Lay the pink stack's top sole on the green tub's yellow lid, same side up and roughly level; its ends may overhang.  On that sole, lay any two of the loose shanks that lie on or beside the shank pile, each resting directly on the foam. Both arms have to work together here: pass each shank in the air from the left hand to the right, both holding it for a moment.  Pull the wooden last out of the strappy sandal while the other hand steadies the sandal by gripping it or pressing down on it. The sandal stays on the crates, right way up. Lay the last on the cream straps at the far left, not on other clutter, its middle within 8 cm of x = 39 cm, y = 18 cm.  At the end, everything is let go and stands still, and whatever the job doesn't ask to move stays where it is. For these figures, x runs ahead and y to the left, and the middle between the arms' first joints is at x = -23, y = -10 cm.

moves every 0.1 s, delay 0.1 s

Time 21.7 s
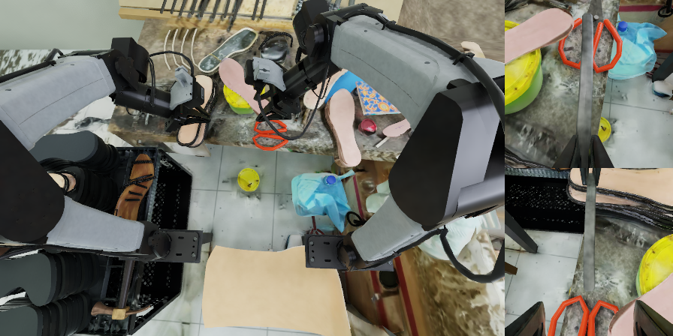C574 R497609320430571492491502600057 L467617318576565506509498400009

R500500503
hold
hold
hold
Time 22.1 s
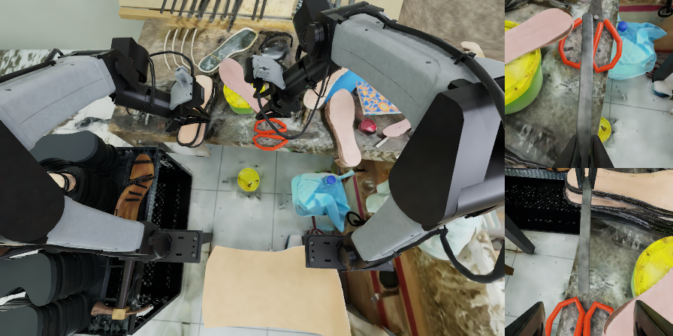C574 R497608321430571493491500600057 L467617318576565506509498400009

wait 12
R494506498500501500471
R488511496500501500471
R489511496499501500485
R487513494
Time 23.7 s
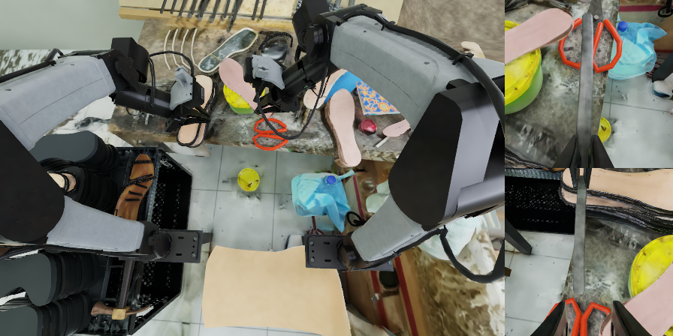C574 R496609322430571494492500600029 L467617318576565506509498400009

R488512494
R488514493
R489514493
R490512495
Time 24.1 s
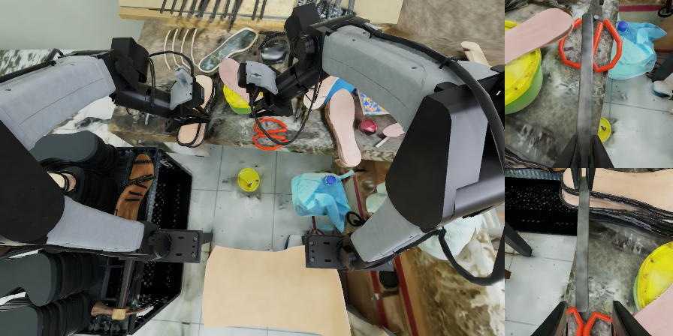C574 R493611321429571494492500600029 L467617318576565506509498400009

R492511495
R492512495
R492514494
R493514493
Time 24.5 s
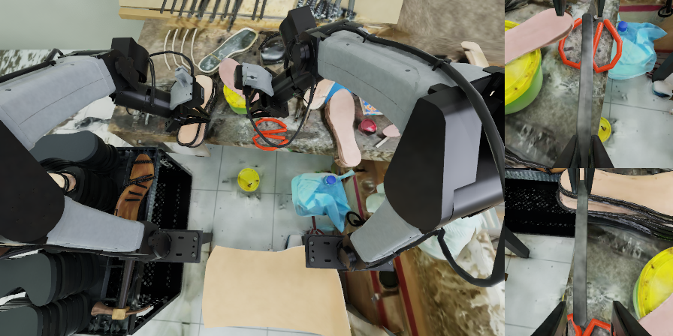C574 R491613321429570496493499600029 L467617318576565506509498400009

R495513494
R496511494
R497510494
R497510493
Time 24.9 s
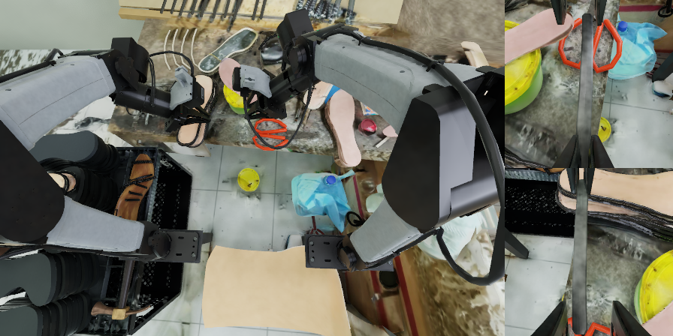C574 R490614321429570496493499600029 L467617318576565506509498400009

R497510493
R498508494
R499504497
hold
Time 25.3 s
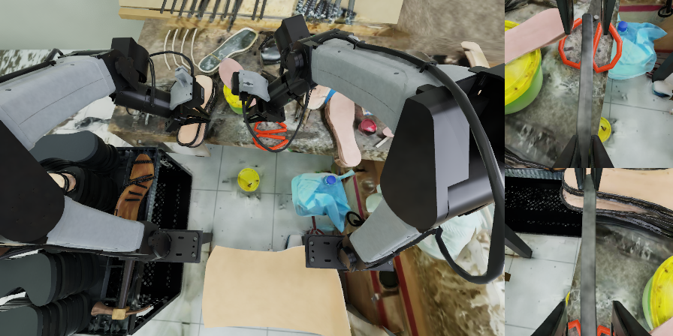C574 R489616319430571494492501600029 L467617318576565506509498400009

hold
hold
R500500500501501499478
R500500500501501499478
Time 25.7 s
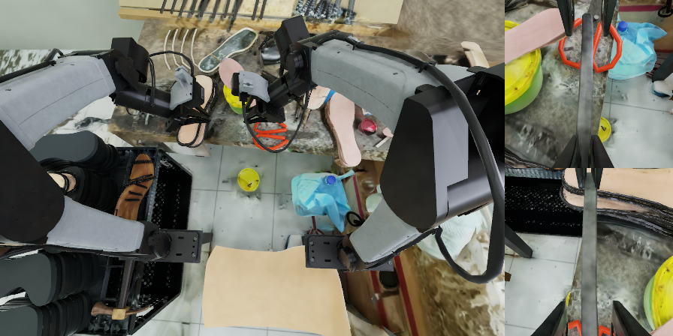C574 R490616319430571494492501600023 L467617318576565506509498400009

R500499500501500500490
R500498500
R500497500
R500498500
R500497500
R500497500
R500498500
R500498500
R500498500
R500498500
R500498500
R500498500
R500498500
R500498500
R500498500
R500498500
R500498500
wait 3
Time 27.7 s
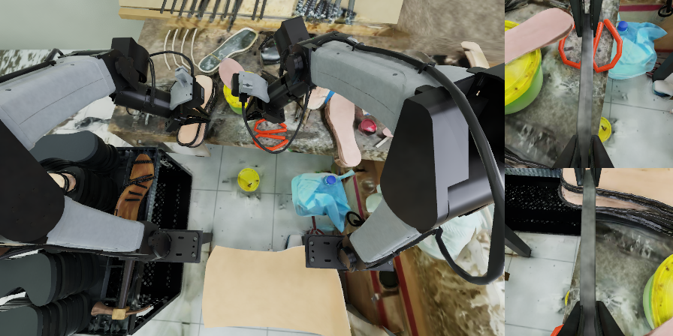C574 R490616319430571495493500600009 L467617318576565506509499400009

L500500500500500500514
L500500500500500500514
L500500500500500500509
hold
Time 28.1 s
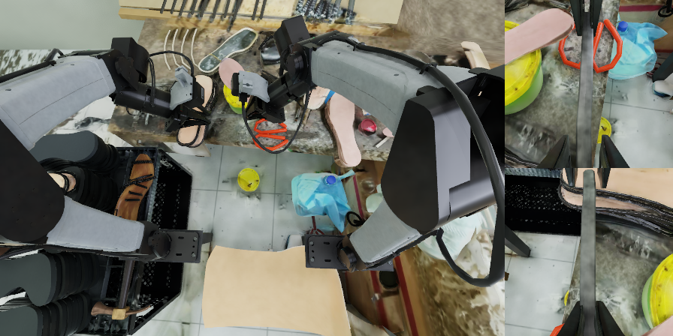C574 R490616319430571495493500600009 L467617318576565506509499400021

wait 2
L494496499500499500500
L488491499
R504501500 L479488499500492500500
R508501500 L471487499500485500500
R515500503499502500500 L467491497501476500500
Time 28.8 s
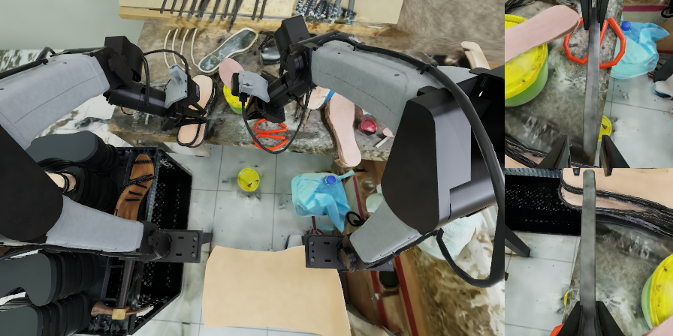C574 R490616319430571495492499600009 L463615319576565509513498401021

R521500505499504500500 L467496496500470501500
R518500510499510500500 L466501500500465501500
R511499513499514501500 L464503506501462502500
R501498519499519501500 L460505509501460502500
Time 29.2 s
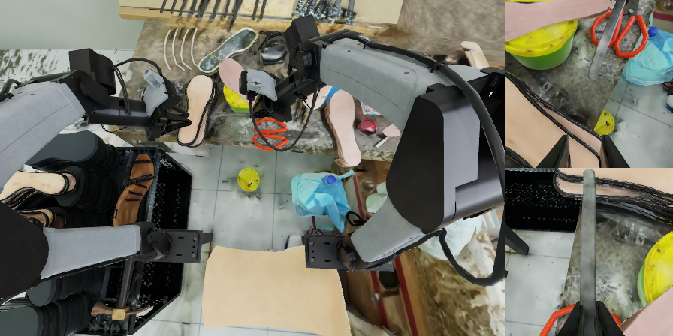C574 R494616321430572497497501600009 L454614316571565529541496409021

R496498529501525500500 L458504511501458502500
R494498535501530500500 L456503513502457502500
R492498537501532500500 L456503513502457503500
R492497541502534500500 L454503512502456503500
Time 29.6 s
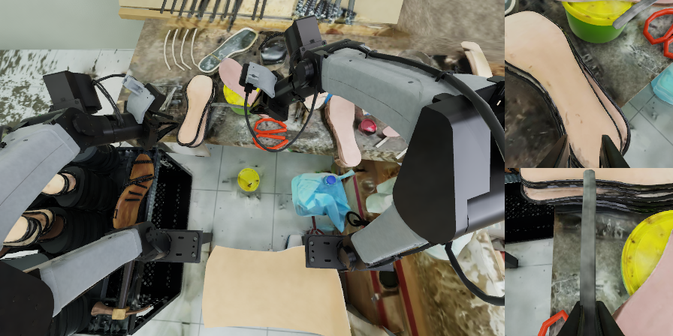C574 R493617325431572510517503598009 L443616316554566553573495432021

R493496543503535500500 L452502512502456503500
R494495543503536500500 L452502511503457503500
R495494542503535500500 L453501510503459504500
R497495540503532501500 L451508510504464504500
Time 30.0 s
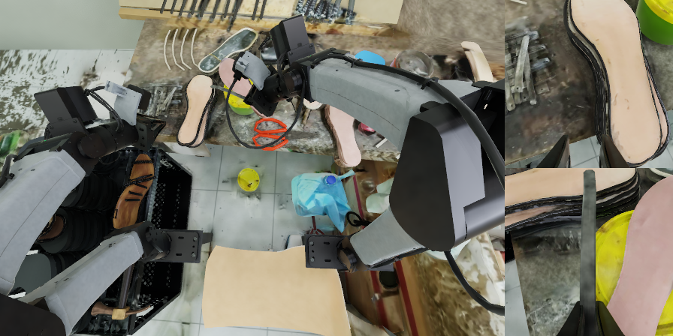C574 R489617334440573531548502588009 L432619318527568568595495468021

R498496538504529501500 L449514510504470504500
R499497535504525501500 L448524509504478504500
R499497532504521501500 L449531510504486504500
R499498528504517501500 L458526509505492505500
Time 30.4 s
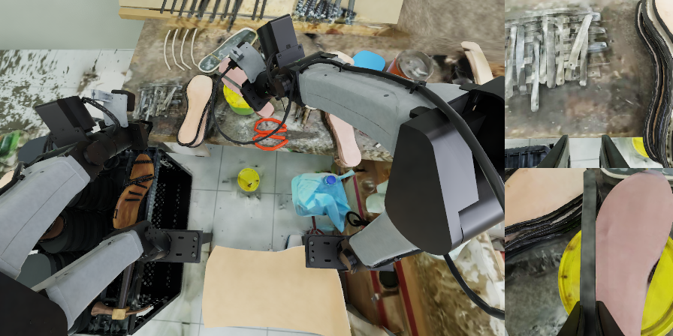C574 R488616340448574543565502576009 L418628319510570571600494493021

R499498525504514501500 L469516510506497505500
R499498523504511501500 L480503510508501506500
R498498521504508501500 L485500509508502506500
R498498520504507500500 L489498507506502506500
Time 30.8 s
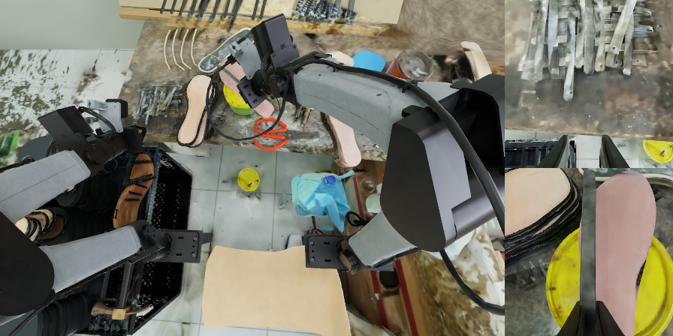C574 R488616342452574547571502570009 L411634320507569572600493496021

R498498518504506500500 L491499504505501506500
R498498517504505500500 L493498503504501505500
R499500515504505501500 L493498502504500505500
R499500515504504501500 L494499501503500504500
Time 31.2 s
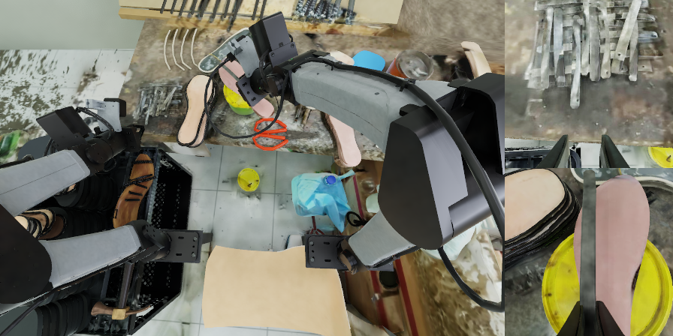C574 R488616343453574549573501568009 L410634321507567573600495495021

R499500513503503501500 L495499500502500504500
R499498509503502501500 L495500499502500504500
R499496506 L495500499502500504500
R500497503 L496501499502499503500
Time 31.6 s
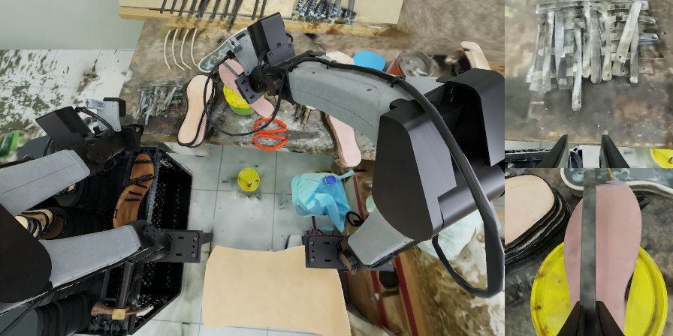C574 R488616346454572552575500566009 L409633321506567574600497494021

L497500500
L497499501
L497499501
L498500500
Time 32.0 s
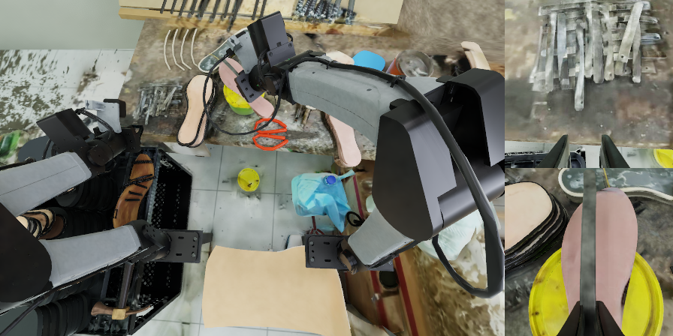C574 R488616347454572553575499566009 L409633322506566575600498494021

L498500499
hold
hold
hold
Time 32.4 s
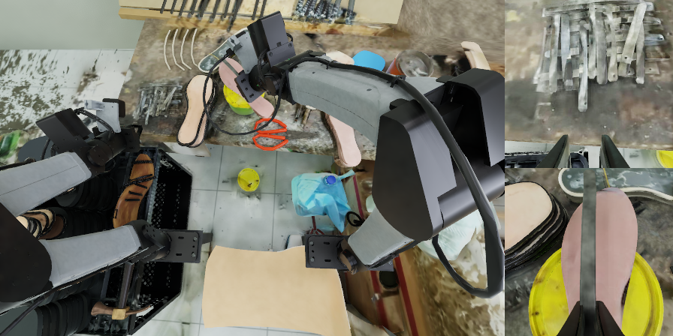C574 R488616347454572553575499566009 L408633322504566575600499495021

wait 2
R500504499499501499500 L501504505
R499507499499503499500 L501506512
R499512500499505499500 L501512520
R498516500499506500500 L500512526
R498519499499506500500 L499505531
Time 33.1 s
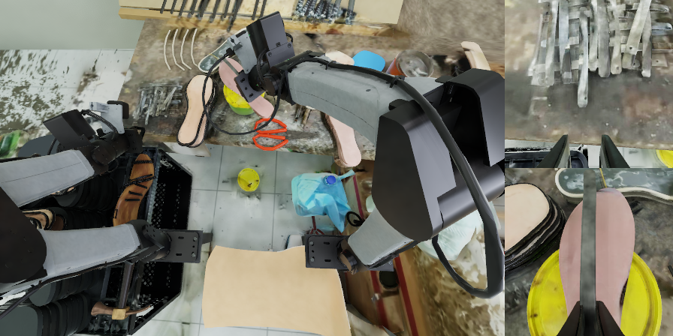C574 R487616347455571555577499564009 L409640323505569572600497495021

R499520498498505499500 L497497530504500502500
R500518499499505499500 L497497525505500502500
R499515499499504499500 L498499520504500501500
R499515499499504499500 L499503515
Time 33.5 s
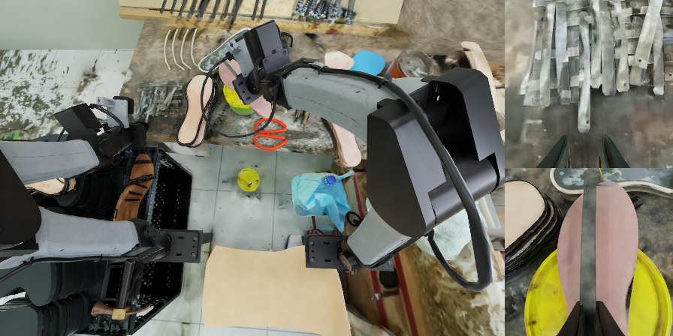C574 R487619347457571556579500561009 L408641328504568573600499495021

R499515498499504499500 L500503514
R500516497499503499500 L500501515503500500500
R501514497498503499500 L501499515503500500500
R500514498498502499500 L501499514503500500500
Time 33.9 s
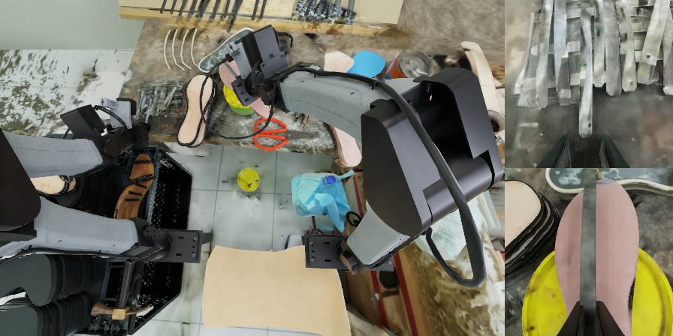C574 R486621348459571557581500559009 L408644329504568573600499495021

R500514498499503499500 L501502513
R500512498 L501502511
R500511497 L502502509
R500510497 L503502506
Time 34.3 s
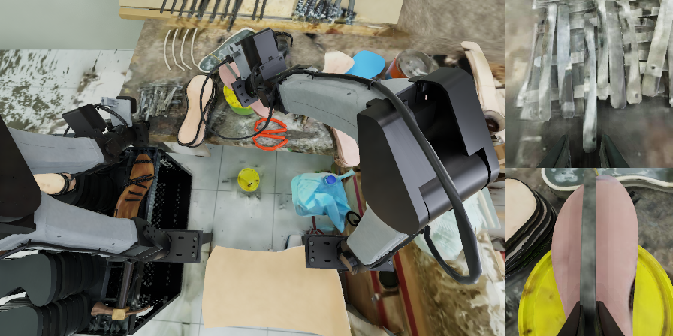C574 R486621348460571558582500557009 L407644331504566575600500495021

R500511497 L503502506
R500511496 L503502506
R500510496 L503502506
R501506498 L503502504
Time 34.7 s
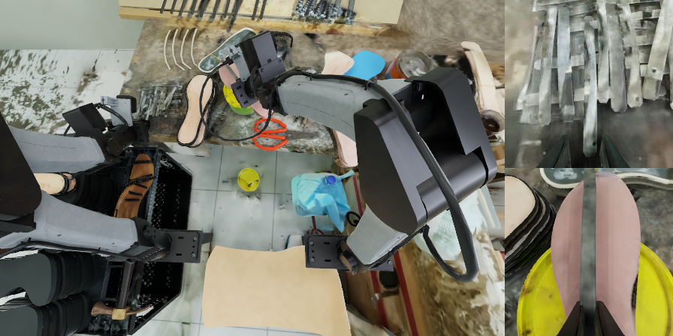C574 R486624347461572557582500557009 L408644332504566575600500495021

L502502501
L501502499
L501502499
L501502499
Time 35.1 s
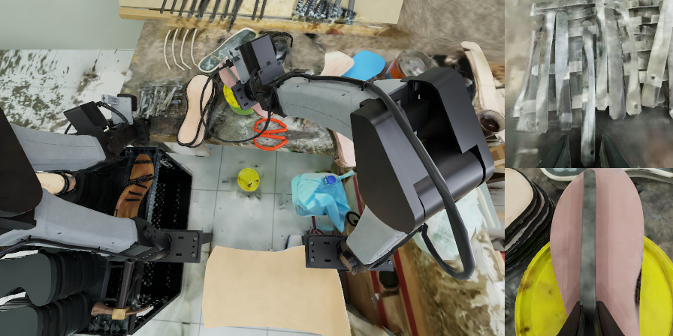C574 R486624347461572557582500557009 L408644332504566575600499495021

L501502499
L501502499
L501502498
L501502498
L501502498
L501502498
L501502498
L501502498
L501502498
L501502498
L501502498
L501502498
L501502498
L501502498
R500500500500499500511 L501502498499500500485
R500500500500499500511 L501502498499500500485
R500500500500500499508 L501502498499500500494
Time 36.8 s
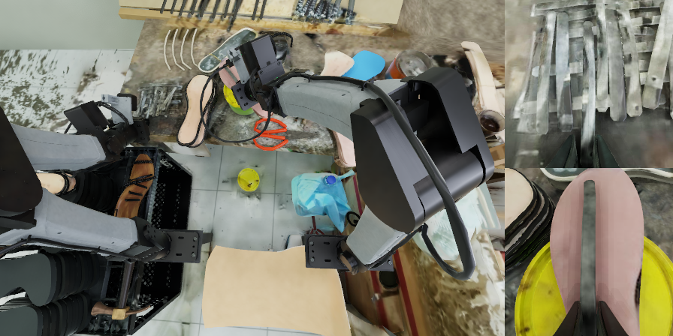C574 R486624347461572558582500557015 L408644333504566575600499496011

L501502498
L501502498
L501502498
L501502498
L501502498
R500496499 L501502498
R500491498 L501502498
R501479497 L501496494
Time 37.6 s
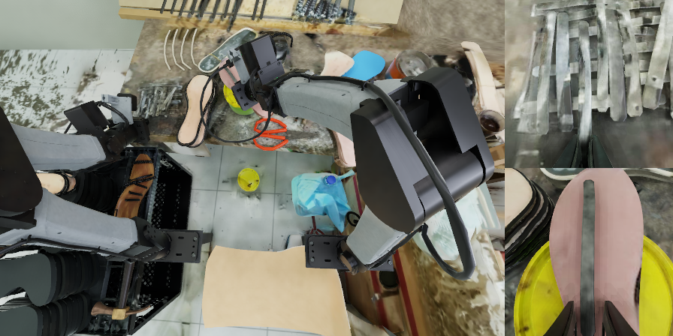C574 R487625347462573557583499556019 L408644333504566575600500496008

R502466497 L501490489
R502458495501497501500 L502472485
R503452493503494502500 L502456484
R503459489503489502500 L505440492504503501500
